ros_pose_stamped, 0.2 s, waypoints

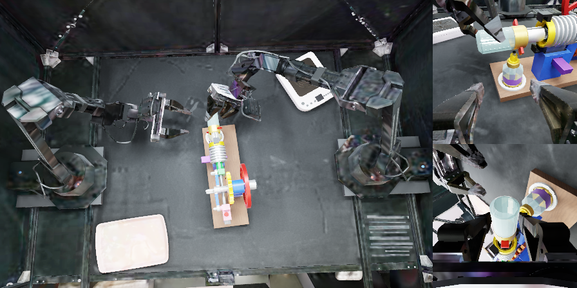R 147 23 115, -57 56 -60, 6 -70 -71, 35. L 146 109 96, -14 -97 -19, -99 14 3, 53. Camera -158 24 1053, 23 -1 -97, -4 -100 0
right_pose: {position: {x: 0.1471, y: 0.0233, z: 0.1153}, orientation: {x: -0.882, y: -0.142, z: 0.266, w: 0.362}}
right_gripper: {position: 0.0347}
left_pose: {position: {x: 0.1463, y: 0.1087, z: 0.0960}, orientation: {x: 0.514, y: -0.576, z: 0.408, w: 0.488}}
left_gripper: {position: 0.0535}

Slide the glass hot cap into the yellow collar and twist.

right_pose: {position: {x: 0.1408, y: 0.0230, z: 0.1169}, orientation: {x: -0.882, y: -0.141, z: 0.265, w: 0.363}}
right_gripper: {position: 0.0000}
left_pose: {position: {x: 0.1463, y: 0.1086, z: 0.0962}, orientation: {x: 0.513, y: -0.576, z: 0.408, w: 0.488}}
left_gripper: {position: 0.0552}
